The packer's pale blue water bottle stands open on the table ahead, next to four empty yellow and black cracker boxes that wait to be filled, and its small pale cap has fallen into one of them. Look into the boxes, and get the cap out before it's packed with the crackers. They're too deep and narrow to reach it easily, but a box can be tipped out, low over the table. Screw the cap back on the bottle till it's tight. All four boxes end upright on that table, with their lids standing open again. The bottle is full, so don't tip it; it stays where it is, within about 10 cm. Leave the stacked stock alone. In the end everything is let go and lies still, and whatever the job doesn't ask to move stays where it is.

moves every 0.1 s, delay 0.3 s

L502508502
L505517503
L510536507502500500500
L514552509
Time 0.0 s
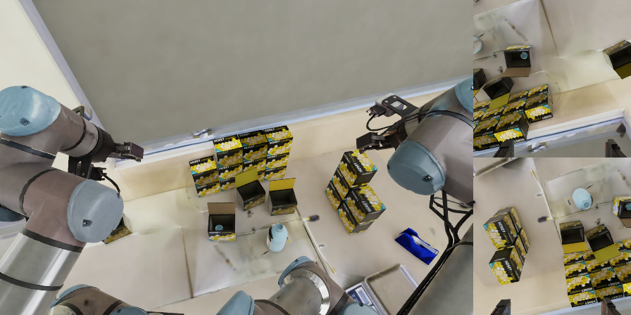C549 R589623362503588548400500506087 L421626360502588547400500504087

L519572513503499500494
L523586515504499500494
L526597517504499500492
L528603518504499500490
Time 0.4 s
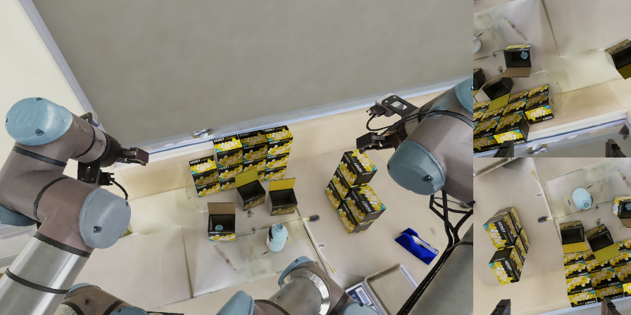C549 R589623362503588548400500506087 L423633361502588548400500504087

L528607518504500500493
L529608518504500500495
L528609517505500500493
L528609517505499500500
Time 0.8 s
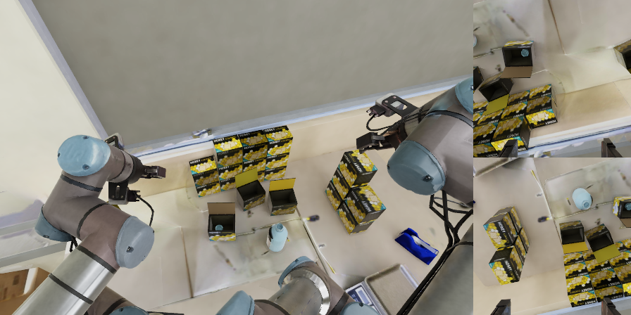C549 R589623362503588548400500506087 L429655366502586551400500503081

L528609517505499500494
L528609516504499500494
L527608516504499500494
L527608516504499500495
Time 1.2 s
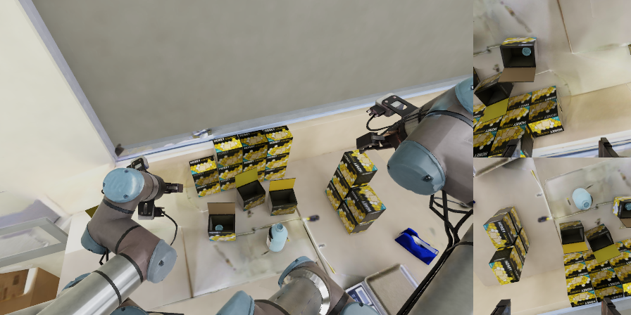C549 R589623362503588548400500506087 L436681371502584554400500503076

L527608516504500500493
L527608516505500500494
L527608515505500500493
L526609515505499500494
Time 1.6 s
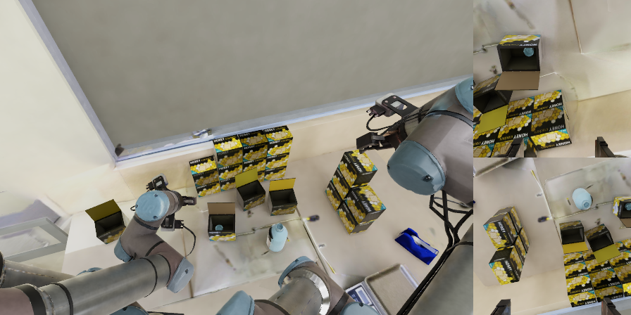C549 R589623362503588548400500506087 L444708376501582557400500502070

L526609515504499500494
L527610516504499500495
L527610517504499500494
L527611517505499500495
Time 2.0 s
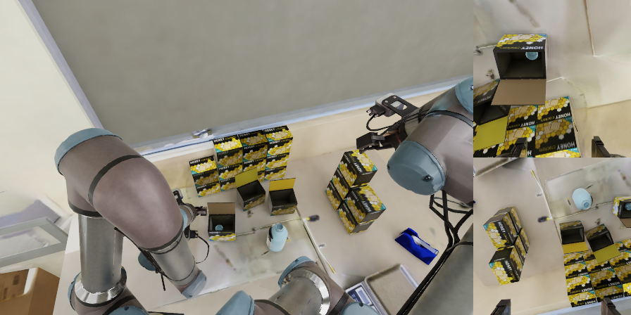C549 R589623362503588548400500506087 L450730380501580560400500502065

L527610517505500500493
L527610517505500500494
L525601515504500499494
L522592514504499499495
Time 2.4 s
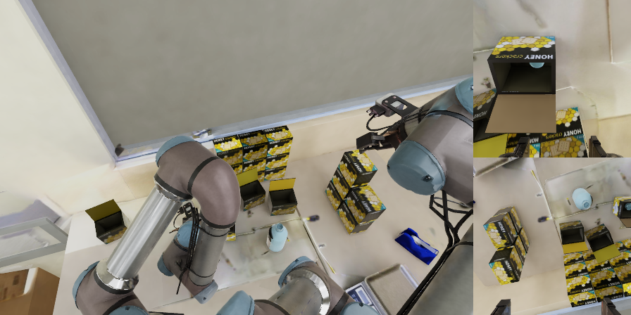C549 R589623362503588548400500506087 L457759385500578563400500501060

L517573511503499499500
L513557508
L509537505
L505522503
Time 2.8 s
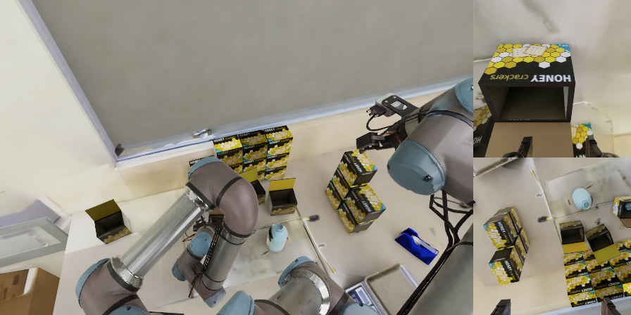C549 R589623362503588548400500506087 L464784389501575566400500501054

L503512502
L501506501
L501504500
L500502500
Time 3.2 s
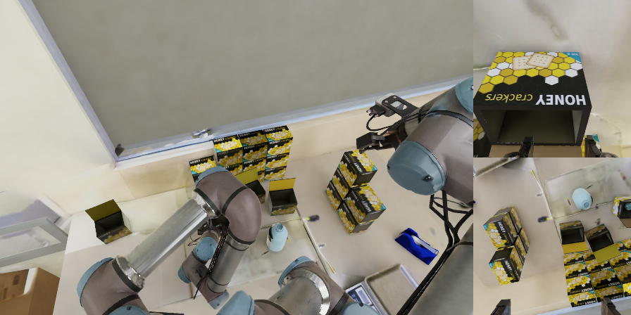C549 R589623362503588548400500506087 L466794391501574567400500500053

hold
hold
hold
hold
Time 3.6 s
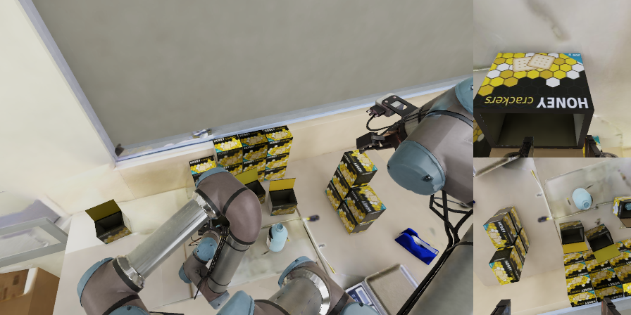C549 R589623362503588548400500506087 L467795391501574567400500500053

L492505502
L485509505
L476521514500500500493
L469530522500500500493
L474537529500500500490
L481541534500500500490
L489536531500500500490
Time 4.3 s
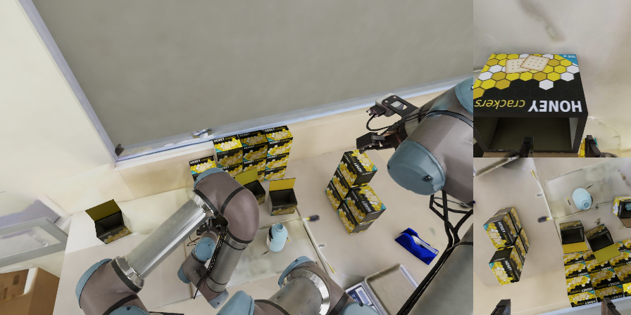C549 R589623362503588548400500506087 L464798392500574567400500500053

L494530527500500500493
L497521519500500500460
L498513512500500500460
L499507507500500500460
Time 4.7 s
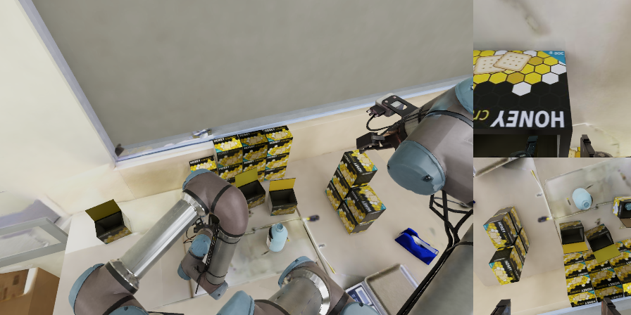C549 R589623362503588548400500506087 L458807400500574567400500500044

L499503503500500500461
L500501502500500500470
L500500501500500500483
L500500500500500500490
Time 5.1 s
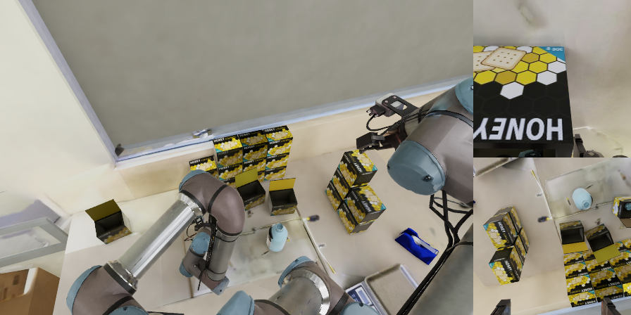C549 R589623362503588548400500506087 L458811403500574567400500500023

L500500499500500500490
L500500499500500500491
hold
L500491499
L499483499
L490471488493499500491
L482461479487499500491
L464470459474498499491
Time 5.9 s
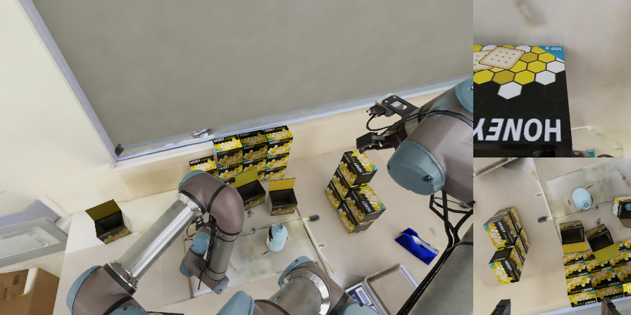C549 R589623362503588548400500506087 L458811404500574567400500500009

L449482442464498498491
L437494429455497497491
L430502419450497497491
L427505414447497497491
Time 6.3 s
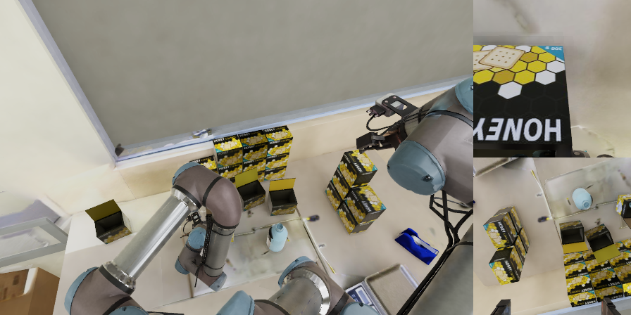C549 R589623362503588548400500506087 L454805399500581558400500500009

L426506412446497496491
L426506411446496496491
L426506411446496496491
L427505412446496496491
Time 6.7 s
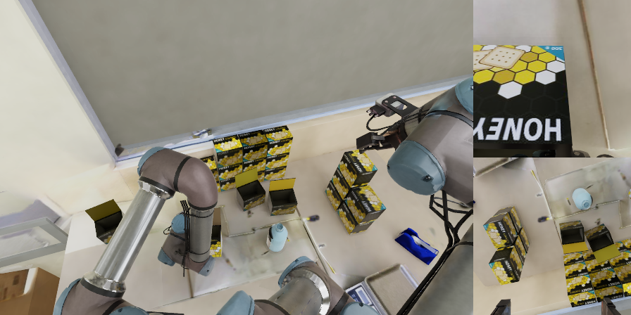C549 R589623362503588548400500506087 L437806381500598522400501497009

L427505413446496496491
L428503415446496496491
L429502418446497496491
L439498433447497496491
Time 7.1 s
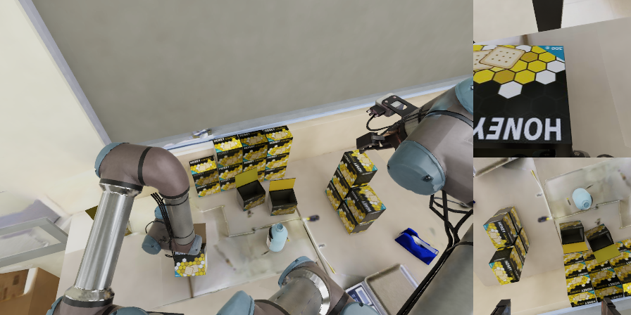C549 R589623362503588548400500506087 L419809360503597476400501493009

L448494448448498496491
L462487472451499496491
L474481491453499496491
L484479505459500496491
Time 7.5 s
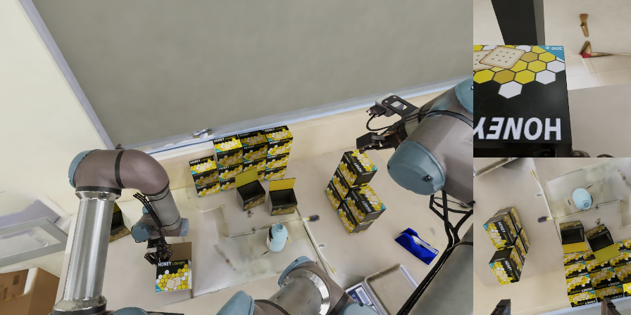C549 R589623362503588548400500506087 L404810342506580441400501490009

L490478513464500496491
L494481515471500497491
L496483516476500498491
L498486515480500498491
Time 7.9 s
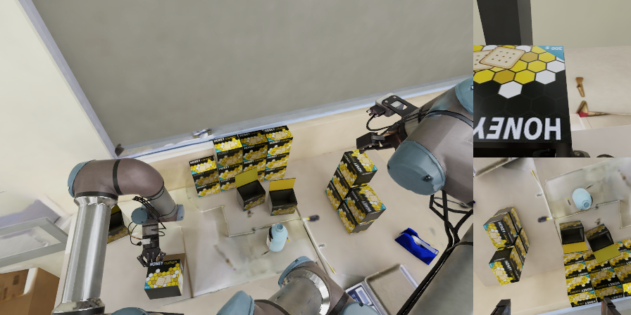C549 R589623362503588548400500506087 L395807336510547412401500489009

L498487515482500498491
L498488514483500498491
L498489514484500498491
L499490514484500499491
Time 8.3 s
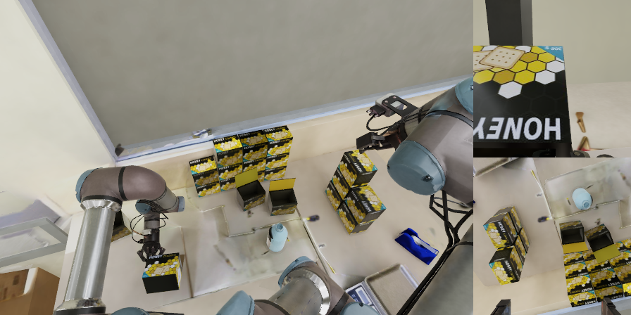C549 R589623362503588548400500506087 L394803340511526404401500489009

L499491515485500499491
L499491515485500499491
L499492515485501499491
L499492515485501499491
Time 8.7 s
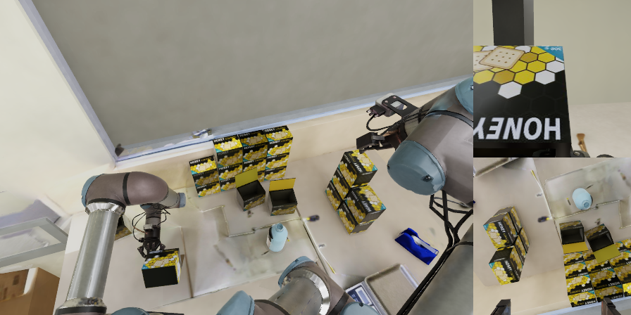C549 R589623362503588548400500506087 L393801344512513401401500488009

L499492515486501498491
L498492515486501498491
L499492516486500498491
L499493514487500499491
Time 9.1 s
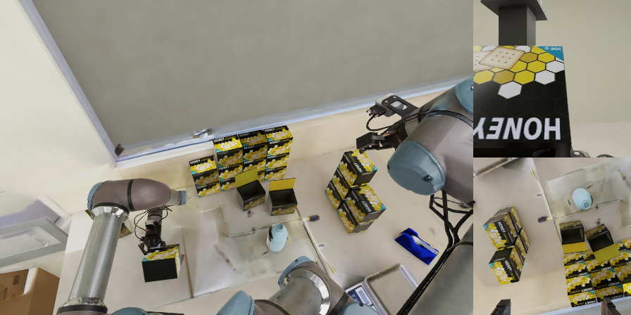C549 R589623362503588548400500506087 L393799348512500401401500488009

L499494512488500499491
L499496508492500499491
L500497505494500500491
L500498503497500500491
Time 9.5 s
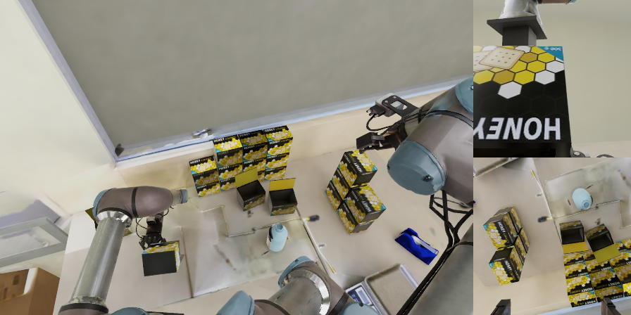C549 R589623362503588548400500506087 L392797352511489401401500489009

hold
hold
hold
hold
